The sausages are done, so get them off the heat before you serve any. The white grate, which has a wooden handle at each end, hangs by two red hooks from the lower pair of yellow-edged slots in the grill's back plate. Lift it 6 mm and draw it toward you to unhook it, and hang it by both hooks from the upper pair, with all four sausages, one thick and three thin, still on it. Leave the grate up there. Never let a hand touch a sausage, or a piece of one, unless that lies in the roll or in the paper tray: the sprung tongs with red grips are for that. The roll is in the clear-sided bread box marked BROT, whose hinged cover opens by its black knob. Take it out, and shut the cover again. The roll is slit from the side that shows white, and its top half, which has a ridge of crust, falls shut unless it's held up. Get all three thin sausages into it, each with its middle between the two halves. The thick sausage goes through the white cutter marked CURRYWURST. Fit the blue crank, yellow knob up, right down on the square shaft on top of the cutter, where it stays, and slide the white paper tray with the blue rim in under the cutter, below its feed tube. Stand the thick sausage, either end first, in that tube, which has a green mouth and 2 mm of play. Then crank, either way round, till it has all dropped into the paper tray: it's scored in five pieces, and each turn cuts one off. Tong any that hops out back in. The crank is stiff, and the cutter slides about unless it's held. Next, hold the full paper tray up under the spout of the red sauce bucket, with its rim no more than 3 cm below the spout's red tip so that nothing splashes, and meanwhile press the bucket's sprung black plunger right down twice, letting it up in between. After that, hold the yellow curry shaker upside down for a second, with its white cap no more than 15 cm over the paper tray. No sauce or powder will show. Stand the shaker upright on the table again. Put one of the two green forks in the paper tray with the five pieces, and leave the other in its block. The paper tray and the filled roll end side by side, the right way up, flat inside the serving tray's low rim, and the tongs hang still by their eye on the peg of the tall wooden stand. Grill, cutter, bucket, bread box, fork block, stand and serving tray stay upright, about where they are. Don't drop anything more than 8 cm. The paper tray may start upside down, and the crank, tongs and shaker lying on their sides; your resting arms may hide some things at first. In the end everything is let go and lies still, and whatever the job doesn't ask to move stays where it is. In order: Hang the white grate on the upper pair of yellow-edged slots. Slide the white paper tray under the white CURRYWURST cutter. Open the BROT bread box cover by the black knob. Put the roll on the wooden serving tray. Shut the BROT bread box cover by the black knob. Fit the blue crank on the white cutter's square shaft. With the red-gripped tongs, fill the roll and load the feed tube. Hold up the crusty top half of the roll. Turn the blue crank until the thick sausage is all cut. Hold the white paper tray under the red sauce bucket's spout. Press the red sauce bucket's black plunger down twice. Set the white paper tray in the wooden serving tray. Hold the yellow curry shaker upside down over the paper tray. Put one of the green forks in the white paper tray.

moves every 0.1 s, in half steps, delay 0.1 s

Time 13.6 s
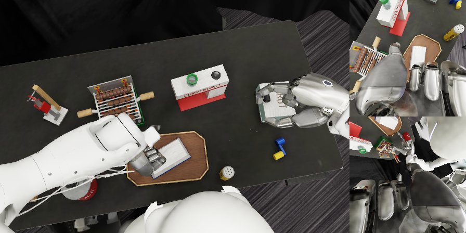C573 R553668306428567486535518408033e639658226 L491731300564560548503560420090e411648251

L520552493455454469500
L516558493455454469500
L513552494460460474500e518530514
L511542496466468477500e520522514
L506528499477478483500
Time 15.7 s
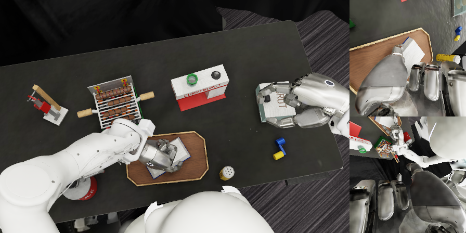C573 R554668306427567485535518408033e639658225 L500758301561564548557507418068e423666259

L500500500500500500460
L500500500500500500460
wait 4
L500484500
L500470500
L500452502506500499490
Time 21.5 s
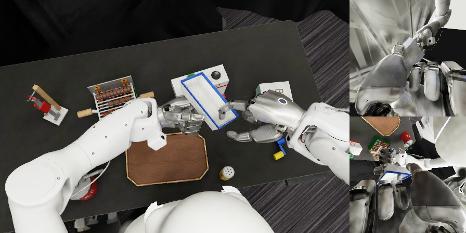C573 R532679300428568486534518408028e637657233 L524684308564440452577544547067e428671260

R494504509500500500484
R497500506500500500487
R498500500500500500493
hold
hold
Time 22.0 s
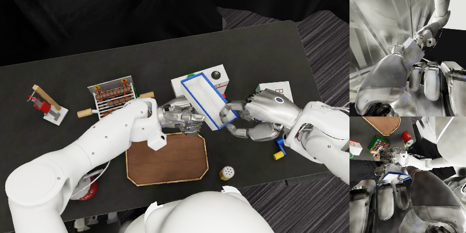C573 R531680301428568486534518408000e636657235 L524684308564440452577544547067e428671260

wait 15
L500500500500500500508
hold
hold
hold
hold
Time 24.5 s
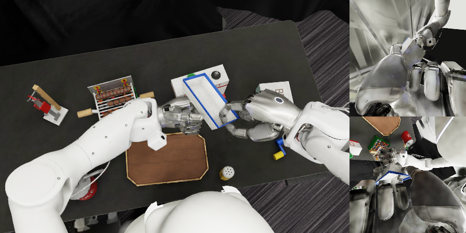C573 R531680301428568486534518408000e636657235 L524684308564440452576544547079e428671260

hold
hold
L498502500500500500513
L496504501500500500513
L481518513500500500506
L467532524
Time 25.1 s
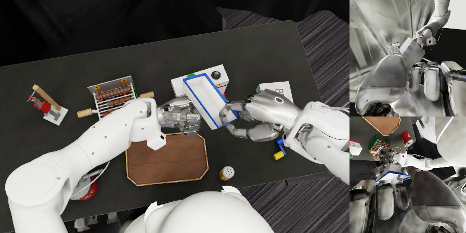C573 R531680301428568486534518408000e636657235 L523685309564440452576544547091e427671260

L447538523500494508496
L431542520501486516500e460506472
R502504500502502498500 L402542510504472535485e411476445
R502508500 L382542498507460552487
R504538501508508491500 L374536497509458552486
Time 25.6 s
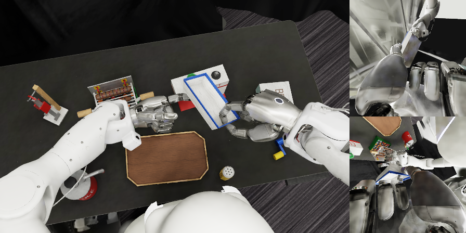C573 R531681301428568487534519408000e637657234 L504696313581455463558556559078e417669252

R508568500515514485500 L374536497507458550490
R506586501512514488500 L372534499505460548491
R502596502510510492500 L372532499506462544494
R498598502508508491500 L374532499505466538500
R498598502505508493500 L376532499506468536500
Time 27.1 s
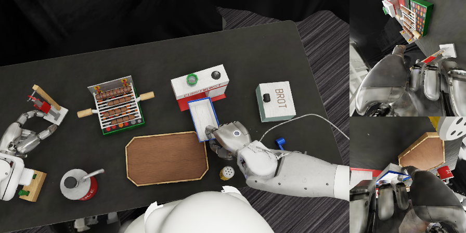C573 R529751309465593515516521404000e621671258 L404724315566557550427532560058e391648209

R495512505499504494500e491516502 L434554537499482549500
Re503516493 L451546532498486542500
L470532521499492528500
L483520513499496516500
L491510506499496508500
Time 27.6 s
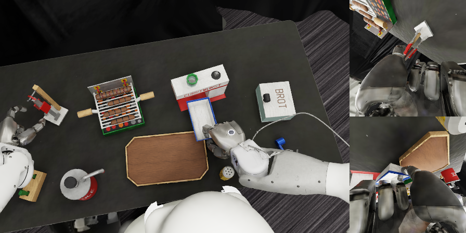C573 R528753310469594514514519403000e618674260 L389736323533576556413502549058e393652219

hold
hold
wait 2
R498504510500492498500
R497510518501484496500
R491510525501486496500
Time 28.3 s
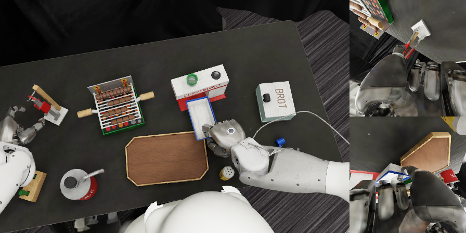C573 R528754311470594513518519404000e617674261 L388737323530577556412500548058e394653220

R490508531500492498500
R488508530
R488508530
R486508532504498501500
R485510536506498501500
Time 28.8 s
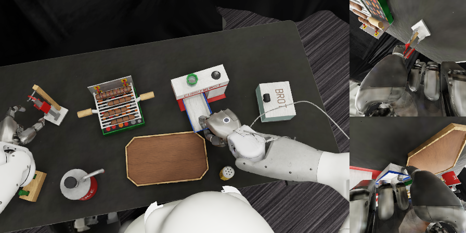C573 R525757320471595513524520405000e613674265 L388737323530577556412500547058e394653220

R485512536506500503500e480522508
R486512534507500503500e479524506
R486512530507500503500
R486510530506500503500
R489508524
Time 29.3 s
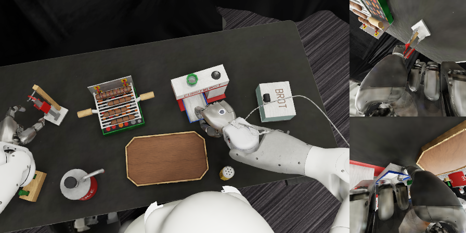C573 R522760329469593519523527406000e607679267 L388737323530577556412500547058e394653220

R490506519504500501500
R491506517
R493506515
R493504513
R494502511502500502500
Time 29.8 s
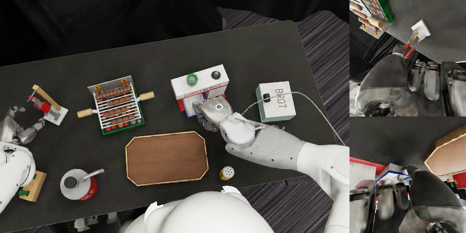C573 R521762334469593521523529407000e603681269 L388737323530577556412500547058e394653220

R495502505502500502530
R498500502500500500530
R498498500500500500517
hold
hold
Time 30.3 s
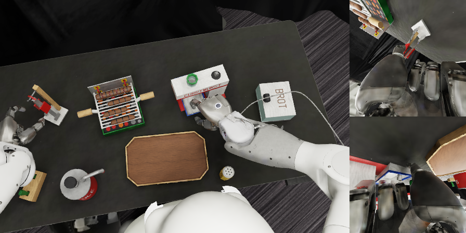C573 R520762335468592521523529407027e602681269 L388737323530577556412500547058e394653220

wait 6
R501486496
R504472491
R521458488500504500505
R533448486500510500505
R569452489498524502516
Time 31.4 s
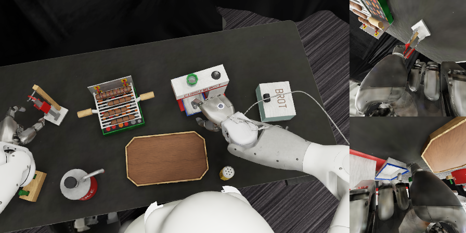C573 R522755333468592522521530407031e608677267 L388737323530577556412500547058e394653220

R603458491497536504514
R616464501496528509513
R616466511495516515508
R597474516495506517505
R576484516495500517500
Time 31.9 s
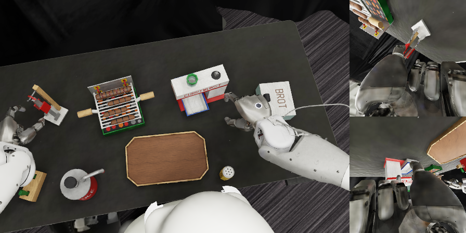C573 R548744333464590525499526404051e624671254 L388737323530577556412500547058e394653220

R568486517497496518500
R568486519497496518500
R585486522497496518500
R601484523497496518500
R594486518499500508500
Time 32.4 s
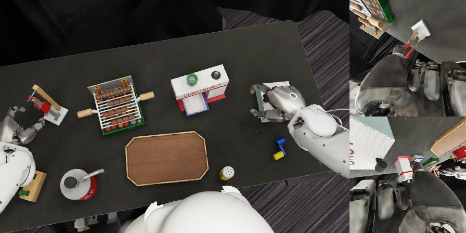C573 R570740338448583521498523403052e630668246 L388737323530577556412500547058e394653220

R575490512500504498500
R550494507501504496500
R528498503499502496500
R512498500
R504500499
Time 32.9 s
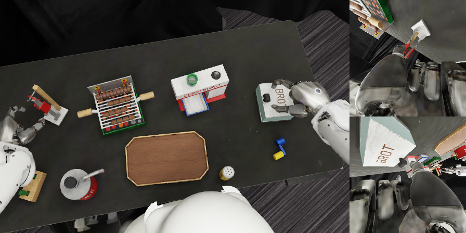C573 R584738341449584521496522403052e632667243 L388737323530577556412500547058e394653220

hold
hold
R493512503
R485526505
R479530506
R480530507
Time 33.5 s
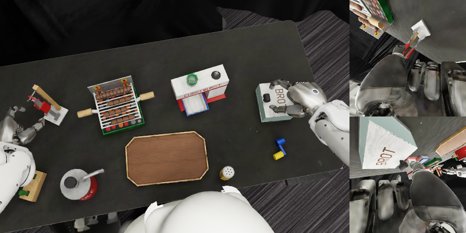C573 R582741341450584521496522403052e631668245 L388737323530577556412500547058e394653220

R485524505
R489520504
R495510503500500500460
R498502502500500500460
R500500500502500500472
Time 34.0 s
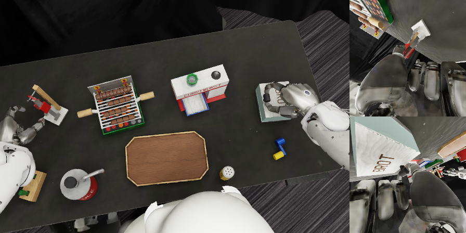C573 R580746343450584521496522403027e628671248 L388737323530577556412500547058e394653220

R500500500502500500478
R500500500500500500478
R500500500500500500478
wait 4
R512488502500500498490
R522476502501500494490
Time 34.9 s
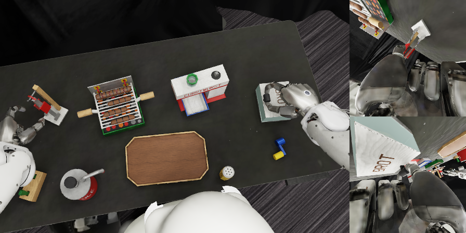C573 R580746343450584522496523403025e629670248 L388737323530577556412500547058e394653220

R532470504500502492490
R538470505500502490490
R538474503502500490490
R538476503501500492490
R538482505501500492490
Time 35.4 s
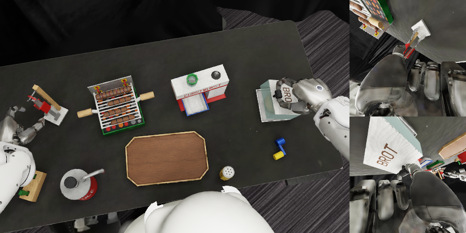C573 R588739343457587522498524403025e631667244 L388737323530577556412500547058e394653220

R534486504500500492490
R538488503500502492490
R542488504501502492490
R544492504501500492490
R546496505500500492490
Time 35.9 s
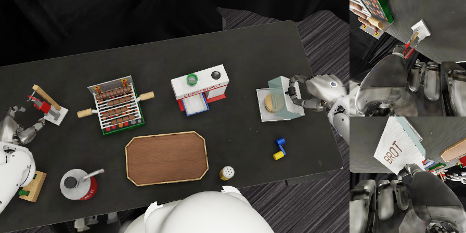C573 R598735344463590523499525403025e633665242 L388737323530577556412500547058e394653220

R544500504500500492490
R538502503501500492490
R538506503501500492490
R540508503500500492490
R540514503500500492490
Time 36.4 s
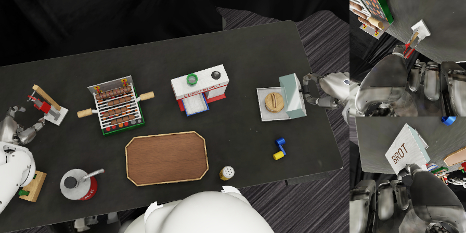C573 R609735346469592524501526403025e633665242 L388737323530577556412500547058e394653220

R540518503500500490490
R538520501500500490490
R530520502500500492490
R528522501499500494490
R526524501499500494490
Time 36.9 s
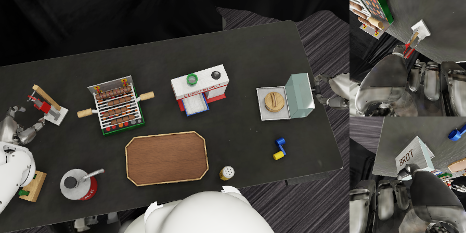C573 R620739347477594525503526403025e632666244 L388737323530577556412500547058e394653220

R520522500499500494490
R514516501
R506508499
hold
hold
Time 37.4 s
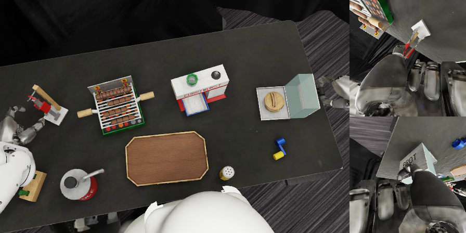C573 R625743347481595525503526403025e631667246 L388737323530577556412500547058e394653220

hold
hold
hold
R498502500500498500507
hold
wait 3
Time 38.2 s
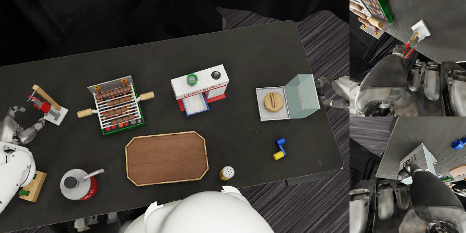C573 R624743347481595525504526403025e630667246 L388737323530577556412500547058e394653220

R500500500500500498517
R500500500500500498517
R502500500500500500509
hold
hold
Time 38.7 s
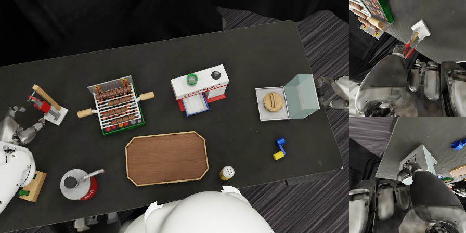C573 R624743347481595524504525403036e630667246 L388737323530577556412500547058e394653220

hold
hold
R500498500500500500517
R500498500500500500517
R505480495500502500508
R508462491
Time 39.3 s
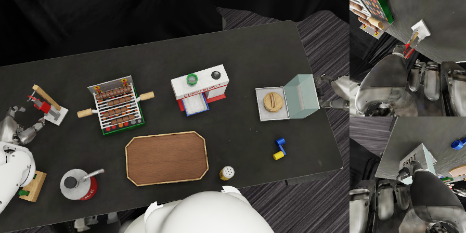C573 R624742347481595524504526403052e631666245 L388737323530577556412500547058e394653220

R489450492497500483518
R467446494492500468518
R448454496491500462525
R435468498490498457518
R435484498490496466511
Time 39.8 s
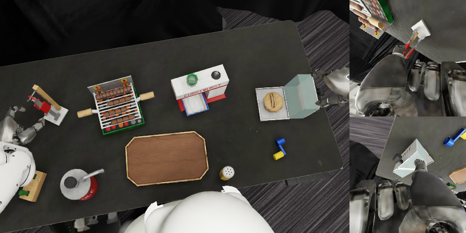C573 R616731345505598518510518402082e634661240 L388737323530577556412500547058e394653220

R441496499490494476505
R445508498490494480500
R443514498491494482500
R437542498493502474500
R431566499492510464500
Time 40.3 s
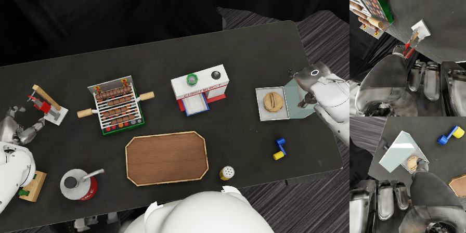C573 R600733345528596510516506401089e629660249 L388737323530577556412500547058e394653220

R442566497496512469500
R460560499498514477500
R476542498499510486500
R482524499500504490500
R494510501
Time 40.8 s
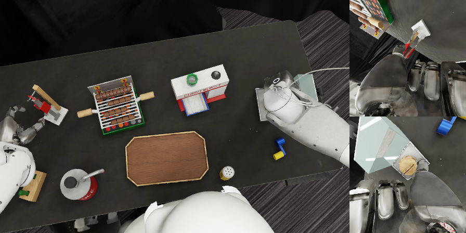C573 R589747344549587503506501400089e618665263 L388737323530577556412500547058e394653220

hold
hold
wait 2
R502512498
R505524497
R507538497500496500500
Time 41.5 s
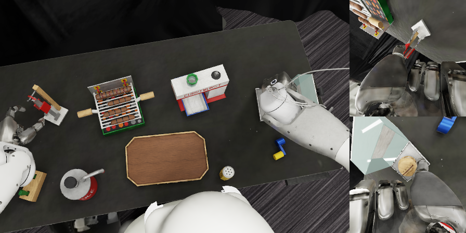C573 R589750344550586503505500400089e616667264 L388737323530577556412500547058e394653220

R508546500
R506540499
R506530501
R504522501
R502518500e501518494
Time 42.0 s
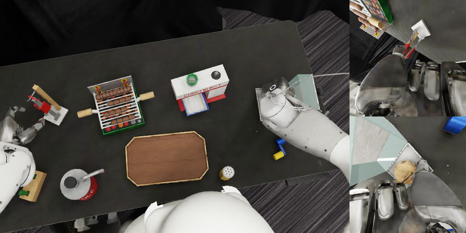C573 R591759344550586504506500400089e615670264 L388737323530577556412500547058e394653220

R502510500500498502460e503514493
R502504498500500502460
R500498500500500500460
R500498500500500500460
R500500500500500500460
